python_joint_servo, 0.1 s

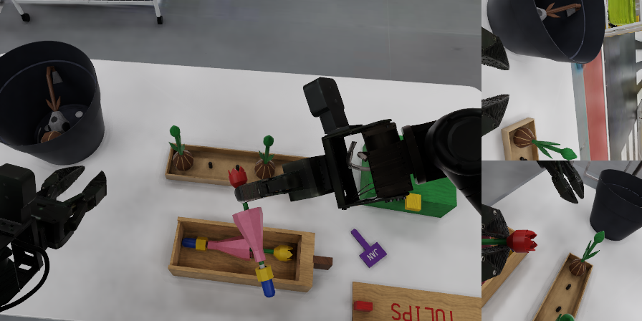R joints -52 -41 51 -96 -120 67 -24, 401 -4 180, 2 71 -70, 46 -63 -63, 8. L joints 27 47 4 -132 51 31 20, 438 279 120, 83 -14 -53, -17 -99 0, 33. Camera 151 -25 831, 43 4 -90, 10 -100 0
right.servo_j([-0.906, -0.722, 0.881, -1.676, -2.091, 1.163, -0.414])
right.gripper.move(0.008)
left.servo_j([0.476, 0.823, 0.076, -2.296, 0.897, 0.549, 0.344])
left.gripper.move(0.033)

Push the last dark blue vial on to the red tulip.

right.servo_j([-1.085, -0.555, 0.977, -1.540, -1.904, 1.399, -0.276])
right.gripper.move(0.004)
left.servo_j([0.476, 0.823, 0.077, -2.296, 0.895, 0.544, 0.345])
left.gripper.move(0.034)
